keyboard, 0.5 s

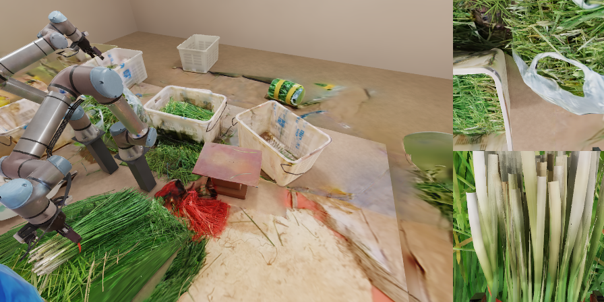R -611 786 305, 0 100 -2, -88 1 47, 88. L -914 531 1454, 19 89 42, -91 0 41, 87. Camera 1350, 0 71 70, 100 0 0

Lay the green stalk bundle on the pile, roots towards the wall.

R> d2 r28 w3
